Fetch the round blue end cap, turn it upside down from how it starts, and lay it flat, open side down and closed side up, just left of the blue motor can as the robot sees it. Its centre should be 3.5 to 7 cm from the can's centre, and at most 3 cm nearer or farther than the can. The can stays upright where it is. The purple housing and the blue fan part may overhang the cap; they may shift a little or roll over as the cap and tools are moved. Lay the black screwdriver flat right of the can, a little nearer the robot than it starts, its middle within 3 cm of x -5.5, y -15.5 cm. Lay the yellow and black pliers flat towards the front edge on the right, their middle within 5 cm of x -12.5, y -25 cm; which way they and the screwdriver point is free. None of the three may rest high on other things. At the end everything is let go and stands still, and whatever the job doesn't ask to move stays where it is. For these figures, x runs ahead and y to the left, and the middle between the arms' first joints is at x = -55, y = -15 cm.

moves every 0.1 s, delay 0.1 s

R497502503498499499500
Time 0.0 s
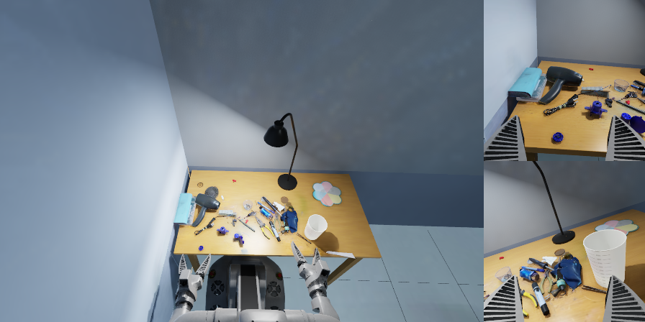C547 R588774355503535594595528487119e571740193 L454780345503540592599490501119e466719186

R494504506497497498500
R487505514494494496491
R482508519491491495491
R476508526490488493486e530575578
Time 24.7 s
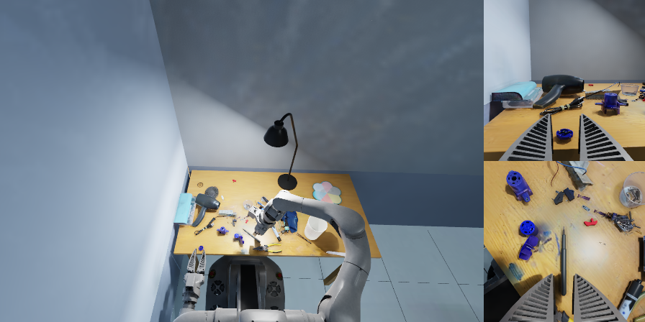C547 R530799383484598513561499579025e608694337 L452810362507504600600498494037e452758211

R498494500 L499503503
R498495500 L499502502
R499498499
R499499498
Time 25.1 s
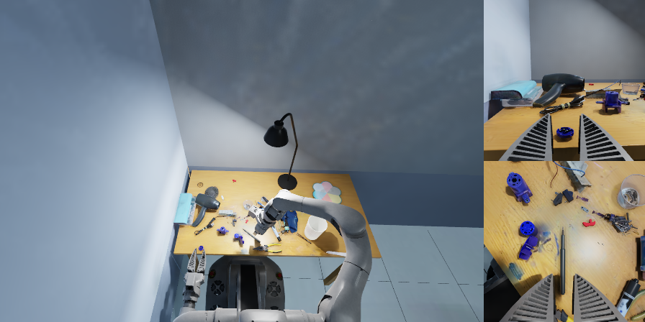C547 R530797384484598514561499579025e608692337 L452811363506504600600498494037e452759212

R499499498
R499499499
hold
hold
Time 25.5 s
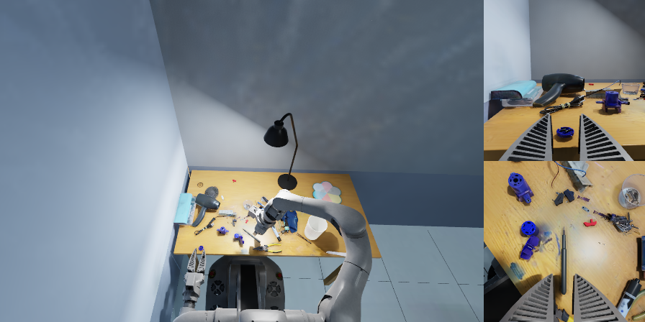C547 R530797383484598513561499579025e608692337 L452811363507504600600498493037e452759212

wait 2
L500501502
L500502503
L500503504
L500502503
L501502503
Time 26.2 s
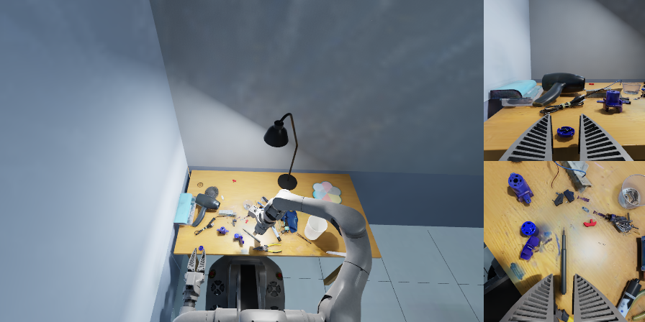C547 R530797383484598513561499579025e608691337 L452812364507504600600498494037e452760213

L501503504
L501503505
L501503505
L501504504
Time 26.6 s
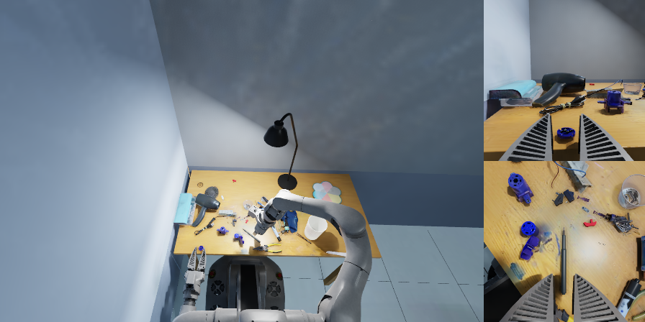C547 R530797383484598513561499579025e608691337 L452812365507503600600498494037e452761214

L501505504
L501504503
L501504504
L501504504
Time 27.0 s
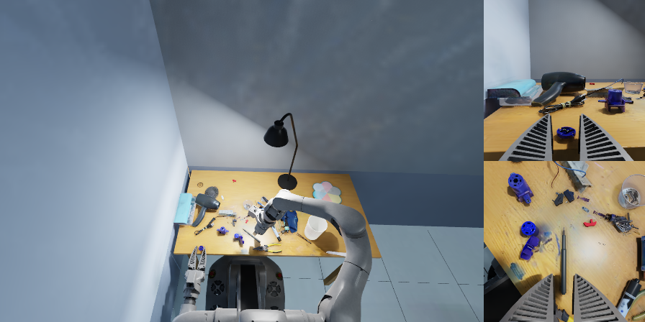C547 R530797383484598513561499579025e608691337 L452813367507503600600498493037e452762215

L501505504
L501505504
L501504504
L501504503
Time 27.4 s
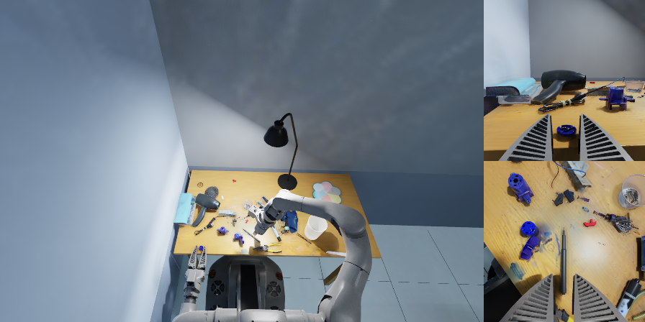C547 R530797383484598513561499579025e608691337 L452815368507504600600498494037e452763217

L501505502
L501503501
L502502501
L502501501
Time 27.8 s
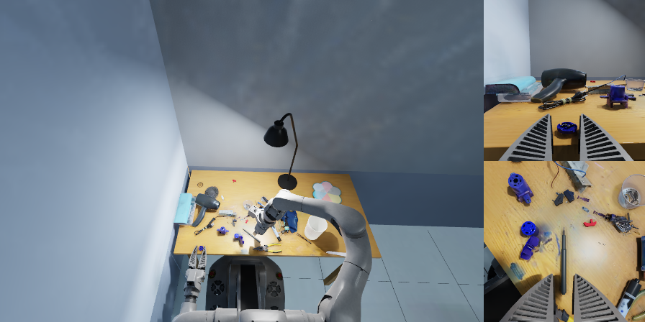C547 R530797383484598513561499579025e608691337 L452816369506504600600498494037e451764218

hold
hold
hold
hold
hold
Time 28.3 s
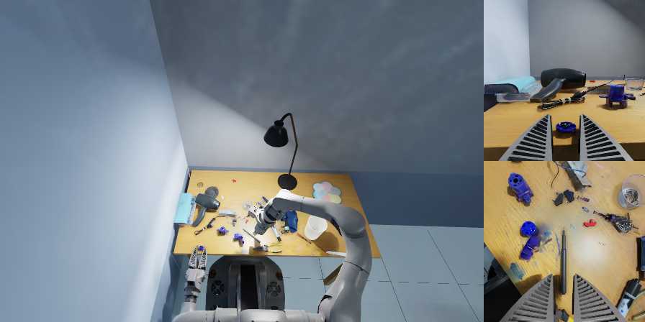C547 R530797383484598513561499579025e608691337 L452816369507504600600498493037e451764218

hold
L500500500500500501481
L500500500500500501481
L499500500500500500492
L499500500500500500493
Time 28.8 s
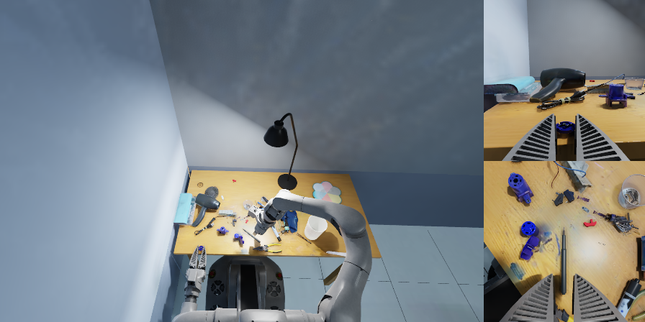C547 R530797383484598513561499579025e608691337 L453816369507504600600498493026e451764218

L499500500500500500493
L499500500500500500493
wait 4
L500498499
L500496500
L502490500499500496490
L503486500499500493490
L508484501499501485490
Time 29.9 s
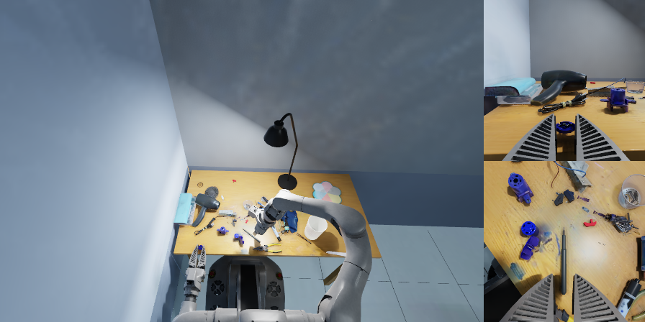C547 R530797383484598513561499579025e608691337 L452813369507504600600495494026e451763217

L511485502498501477504
L516488503497502470500
L518491503497502466490
L519493504497502465490
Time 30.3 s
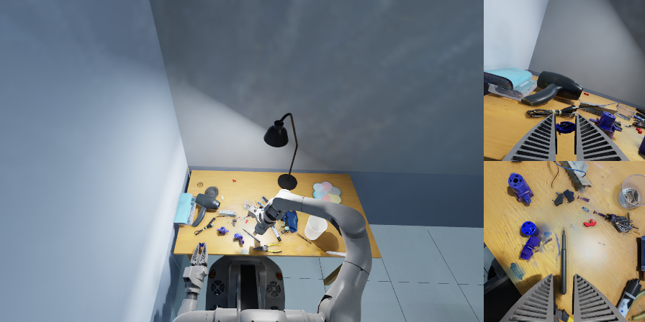C547 R530797383484598513561499579025e608691337 L456808371509504600591460493026e452760214

L519494504497502464490
L519495504496502464504
L519496504496502465500
L518496505495502465490
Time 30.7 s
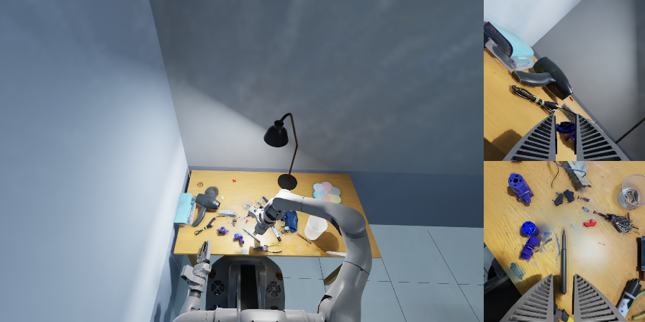C547 R530797383484598513561499579025e608691337 L463805372513504599559420495026e453760213

L517497505495502465490
L518498505495502465490
L517499505495502465490
L517501505494502465490e499505506
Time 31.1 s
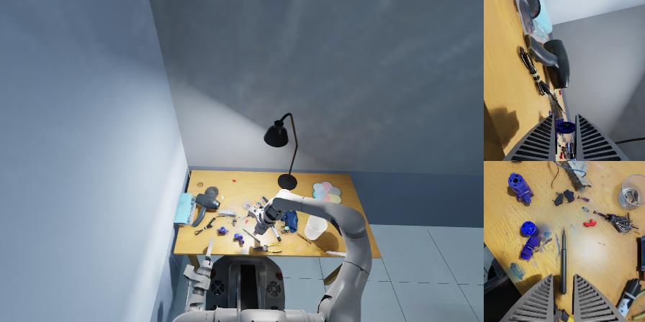C547 R530797383484598513561499579025e608691337 L469804374517503598512401502026e454761214

L518503505494502465490e498506507
L519504505493503465490
L519505505493503465490
L518505505493502465490
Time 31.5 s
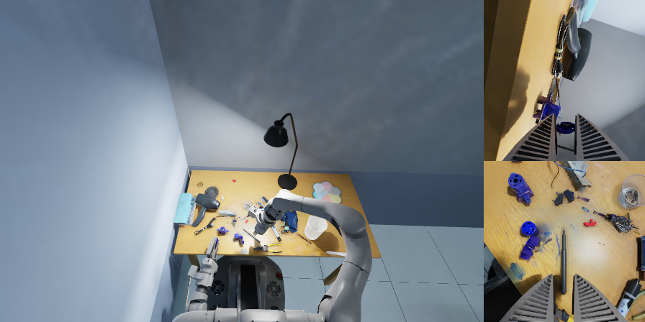C547 R530797383484598513561499579025e608691337 L475804376521503598461409511026e455763216

L518506505493502466490
L520506505493502466490e499507510
L519507505492501465490e497506510
L517511505491501466490
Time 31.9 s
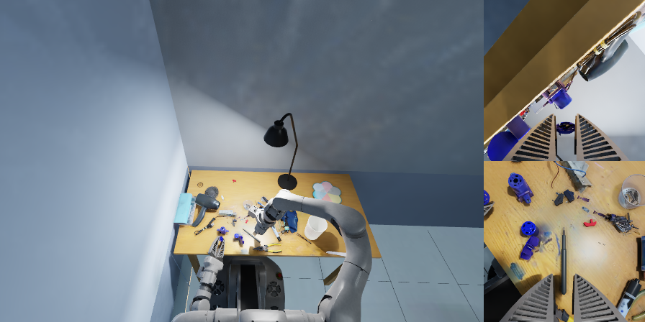C547 R530797383484598513561499579025e608691337 L481806378524502597422441520026e457766220

L517512505492500466490
L517511505493500469490
L516511504493500472490
L511508503495500480490
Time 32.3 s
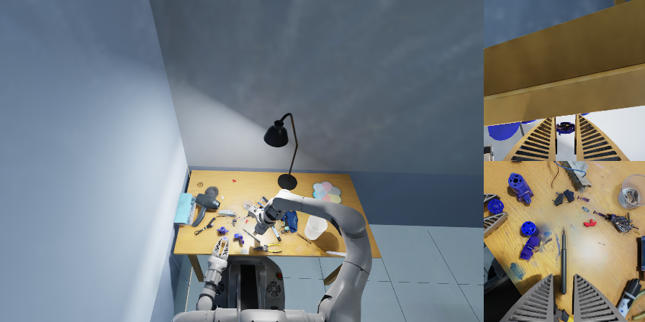C547 R530797383484598513561499579025e608691337 L486810380524502597404485524026e459768223

L509506502497500487490
L506503501498500494490
L504501500
L503499499
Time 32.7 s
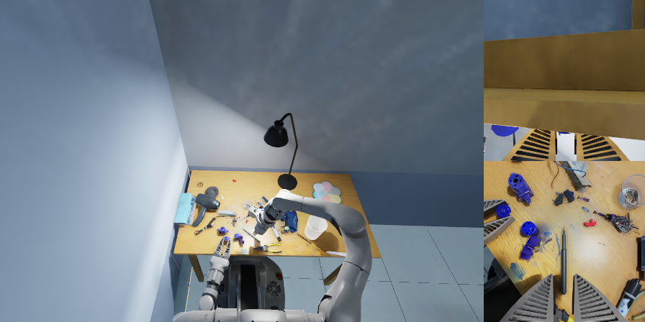C547 R530797383484598513561499579025e608691337 L488812381524502597403502524026e461769224

L503500499500501500504
L503500499500501500490
L503499499500501500493
L502499500500501500493
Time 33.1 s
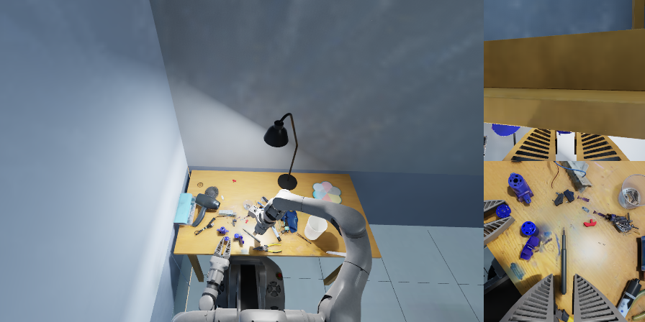C547 R530797383484598513561499579025e608691337 L488812381524502597403502524026e461769224

L501500500500500500493
hold
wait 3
L500502500
L500504500
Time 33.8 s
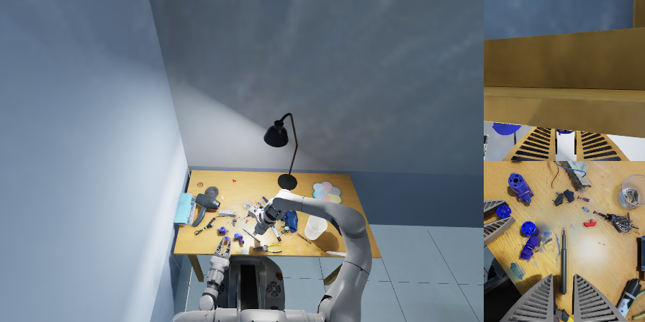C547 R530797383484598513561499579025e608691337 L489812380524502597403502524026e461769224

L500503500
L500503501
L500504501
L499505501e506502504
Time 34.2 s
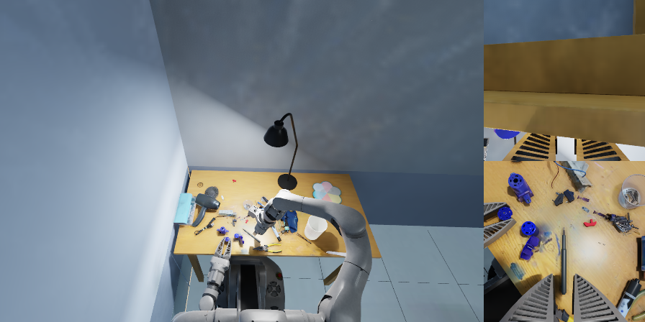C547 R530797383484598513561499579025e608691337 L489813380524502597403502524026e461769225

L499504501e507502503
L501503501
L501503500
L501503500
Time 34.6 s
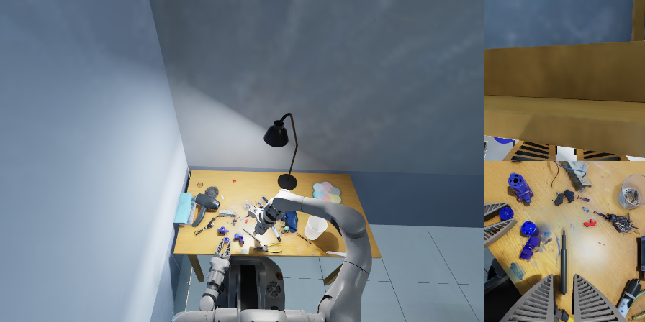C547 R530797383484598513561499579025e608691337 L488815380524502597403502524026e463769226

L501503500
hold
hold
hold
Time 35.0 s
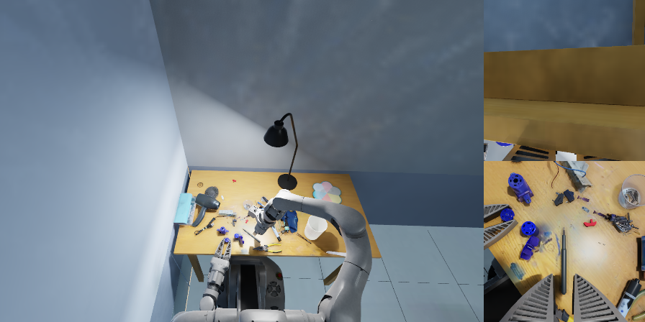C547 R530797383484598513561499579025e608691337 L489815380524502597403502524026e463770226

hold
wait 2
L500500500500501500515
L500500500500501500515
L499500500500500500511
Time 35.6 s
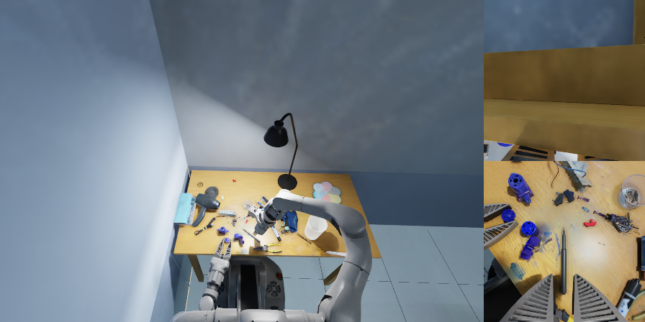C547 R530797383484598513561499579025e608691337 L489816380525502597403501525034e462770226

hold
hold
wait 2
L499498499
L499496498
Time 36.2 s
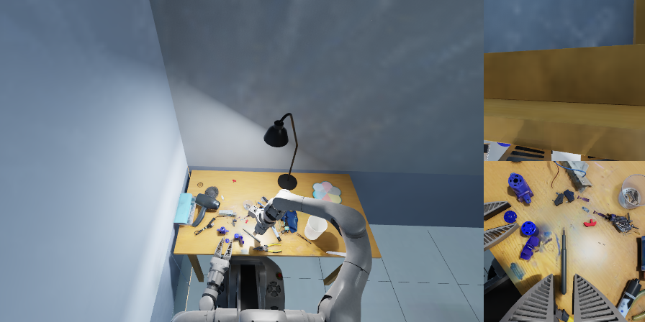C547 R530797383484598513561499579025e608691337 L489815380525502597403501525039e462769226

L497491492
L496487485
L496489481
L497492482
